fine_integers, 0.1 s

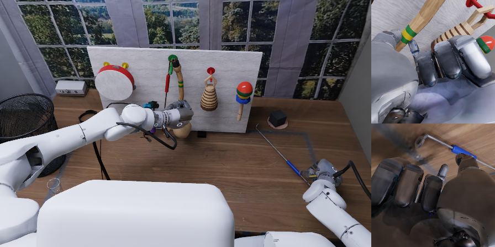R 498 -498 45, 43 21 -88, -41 91 2, 21, tips -43 -153 225, -39 -180 224, -17 -149 123, 4 -150 118, 19 -160 112. L 690 -15 219, 100 -10 0, -10 -99 -14, 14, tips -65 148 221, -65 173 222, -34 144 125, -13 145 122, 3 153 114. Camera -144 -37 954, 71 0 -71, 0 -100 0
49757,-49842,4535,-5440,25994,1686,2098,-4270,-15313,22529,-3935,-17970,22420,-1670,-14866,12285,381,-14983,11781,1885,-15992,11174,69047,-1482,21878,-21857,2639,-21932,1413,-6493,14805,22085,-6545,17254,22215,-3446,14416,12452,-1262,14462,12184,335,15250,11358

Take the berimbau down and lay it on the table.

49905,-49760,4786,-5446,25926,1656,2330,-4220,-15402,22498,-3919,-17920,22402,-1670,-14867,12285,381,-14983,11781,1885,-15993,11173,69180,-1443,22075,-21817,2589,-21961,0,-6484,14808,22086,-6532,17226,22205,-3446,14416,12452,-1262,14462,12184,332,15259,11349
